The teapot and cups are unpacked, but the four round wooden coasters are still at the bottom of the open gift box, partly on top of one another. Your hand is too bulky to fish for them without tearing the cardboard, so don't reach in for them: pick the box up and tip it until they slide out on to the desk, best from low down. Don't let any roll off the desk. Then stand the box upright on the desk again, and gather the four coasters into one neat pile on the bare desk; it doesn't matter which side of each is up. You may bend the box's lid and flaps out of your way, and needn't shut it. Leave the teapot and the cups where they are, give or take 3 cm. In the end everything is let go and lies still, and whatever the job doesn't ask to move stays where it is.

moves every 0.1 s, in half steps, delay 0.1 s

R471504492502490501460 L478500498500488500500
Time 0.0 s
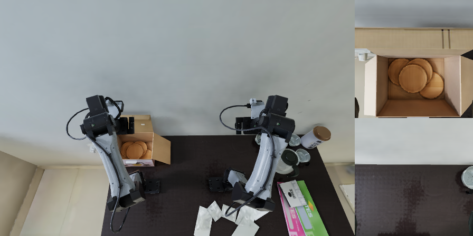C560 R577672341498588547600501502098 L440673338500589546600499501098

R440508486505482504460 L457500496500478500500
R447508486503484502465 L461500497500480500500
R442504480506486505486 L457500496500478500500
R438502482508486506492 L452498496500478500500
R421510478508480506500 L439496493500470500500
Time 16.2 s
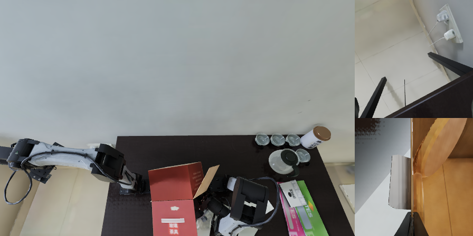C560 R519728283425520562451419467002 L374690303480596520545491589098

R489432524565480485499
R487432523565482485499
R487436520564482484499
R486440517560482486499
R487446510551484487499
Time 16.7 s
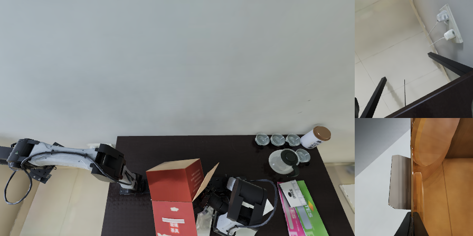C560 R519724287423511562450429450002 L374690303480596520545491589098

R489452504544486489499
R491456498536488490499
R491458498530488491499
R493458499527490491499
R493460499527490491499
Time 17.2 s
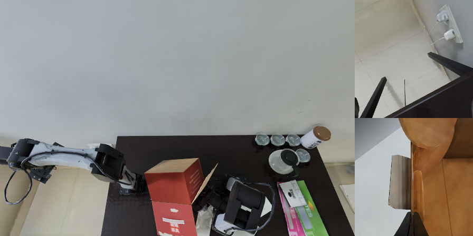C560 R518723288421507561450435443002 L374690303480596520545491589098

R494460501527492491499
R494460501527492491499
R494460501527492491499
R494460501527492491499
R496462502527492491499
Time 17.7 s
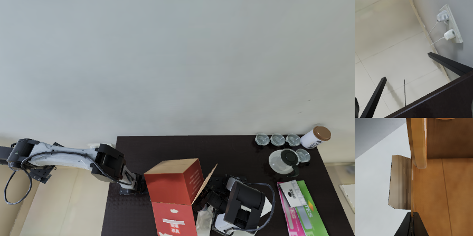C560 R518722288421506560451435442002 L374690303480596520545491589098

R496462502526494490499
R496464502525494491499
R496464502525494491499
R496464502525494491499
R496464502525494491499
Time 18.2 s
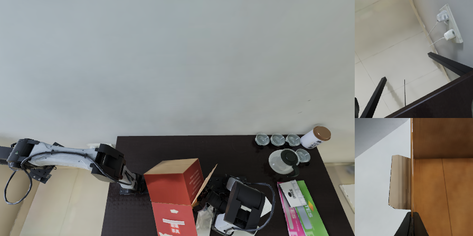C560 R518722288420506560451436442002 L374690303480596520545491589098

R496464502525494491499
R496466502525494491499
R499468502522496492499
R500474503518498494499
R500476503515498494499
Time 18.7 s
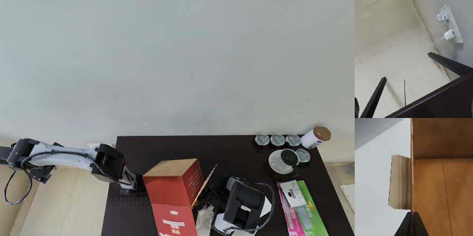C560 R517720288419504559451439437002 L374690303480596520545491589098

R502478504515500494499
R502480504515500494499
R502480504513500493499
R502482504513500493499
R502482504513500493499
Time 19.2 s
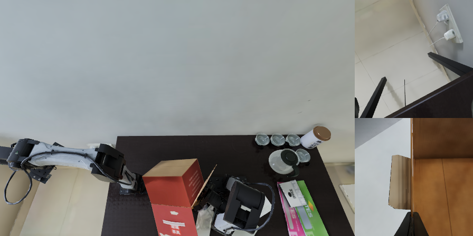C560 R517720288419504558452439437002 L374690303480596520545491589098

R502482504515500494499
R502482504516500492499
R502482504516500492499
R502482504516500492499
R502482504516500492499
R502482504516500492499
R502482504516500492499
R502482504516500492499
R502484504513500493499
R502488504512500494499
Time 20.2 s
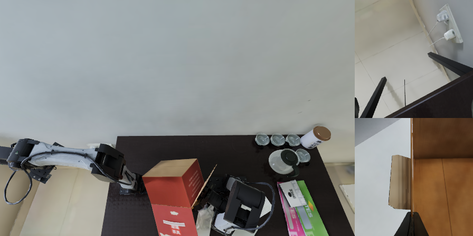C560 R517719288419503558452441436002 L374690303480596520545491589098

R503490502508502496499
R502492501507502498499
R502494501505502497499
R502496501
R502496501
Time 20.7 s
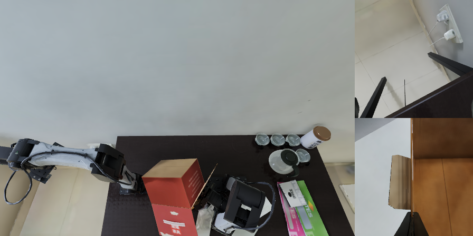C560 R517718288419503558451443434002 L374690303480596520545491589098

R502496501
R504496508498508499499
R505498517493514499499
R506500528483524502499
R508504535473532505499
R510508536464536507499
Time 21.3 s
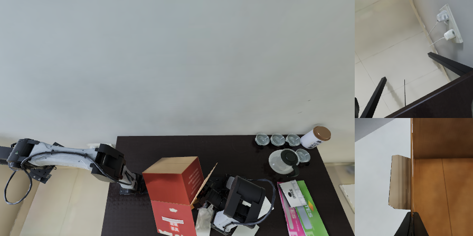C560 R517717291422504562448440439002 L374690303480596520545491589098

R509512530457536509499
R506508528454534510499
R505504527453534508499
R501498521451532507499
R498494516451528507499
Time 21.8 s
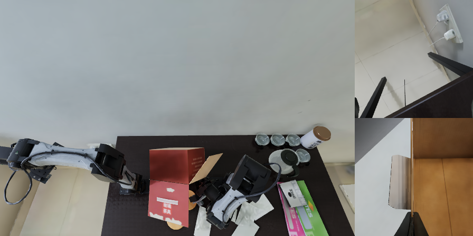C560 R519716299437517576443423470002 L374690303480596520545491589098

R495492509451524510499
R492490504451520510499
R488486498452518513499
R485482496449516516499
R482480494449514519499
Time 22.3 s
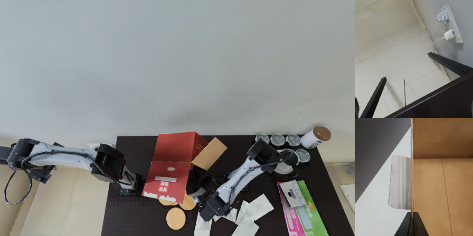C560 R520712305450536579447416505002 L374690303480596520545491589098

R481478492450512522499
R473476489449512523499
R468472485447510525499
R461470482445510528499
R455468480444508529499
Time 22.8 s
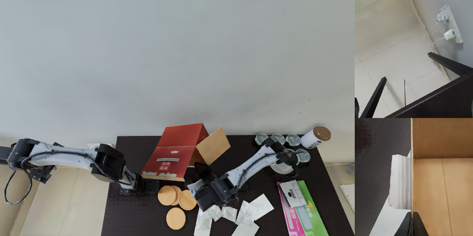C560 R521709308457554572458417537002 L374690303480596520545491589098

R449468477445506531499
R443464475444502532499
R437462473443500537499
R434458473442500541499
R430456473442498544499
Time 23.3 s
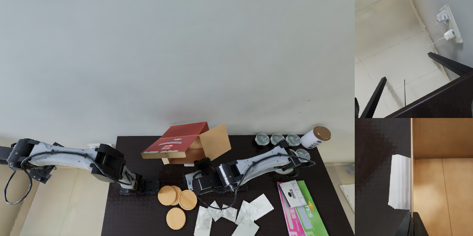C560 R521707310461571558471430566002 L374690303480596520545491589098

R427452473443496547499
R421450474445494551499
R419444474445492553499
R415440476447490557499
R411436478448490559499
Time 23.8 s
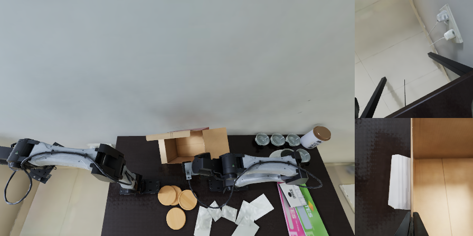C560 R519709311458583537488454588002 L374690303480596520545491589098

R408432481450488563499
R407428482453486565499
R413428485471482559499
R414430486477480555499
R417434488478480554499
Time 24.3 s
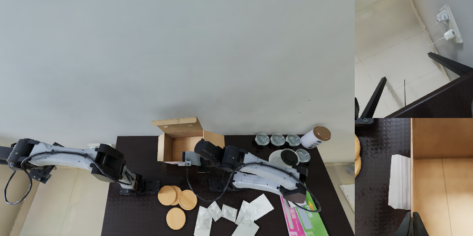C560 R516708311447584516502483598002 L374690303480596520545491589098

R421436496479482552499
R425438502482484552499
R423442500483482550499
R430444501490482545499
R436444500499482540499
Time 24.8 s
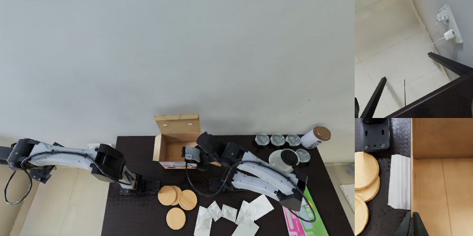C560 R512706311437578502505502600002 L374690303480596520545491589098

R442444500506482538499
R446446503510484536499
R448448505511486534499
R451448507512486533499
R450446509512486533499
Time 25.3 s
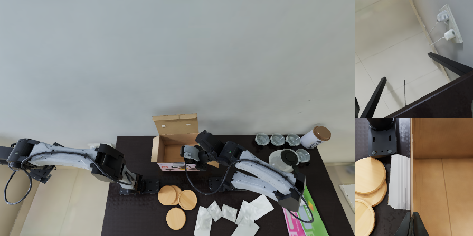C560 R510707310435576497503506600002 L374690303480596520545491589098

R451446507512486533499
R450446509512486533499
R451446510512488533499
R451446510514488531499
R451462507514488531499
R451474504514488531499
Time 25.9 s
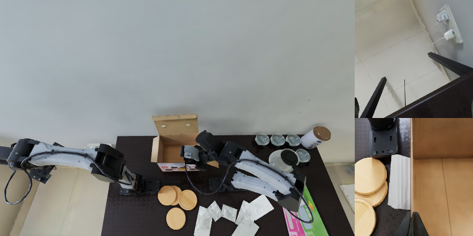C560 R510707310435576497503507600002 L374690303480596520545491589098

R451494504514488531499
R451502507514488534499
R449494510515488535499
R450492509514488534499
R455496505510488529499
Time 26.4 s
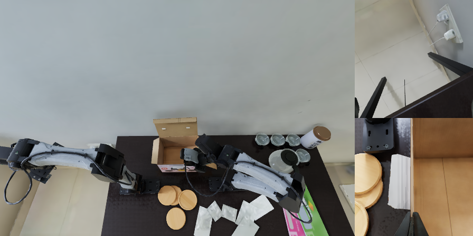C560 R510715310433574498503505600002 L374690303480596520545491589098

R459502503510490526499
R464504500507490523499
R468506498505490519499
R472504496503490515499
R474504495503490515499
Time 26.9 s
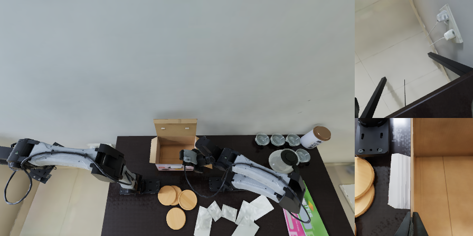C560 R508719311429570500502501600001 L374690303480596520545491589098

R477506494502490514499
R478508493501490511499
R479502494501492511540
R482502494501492508540
R478494495503492510530
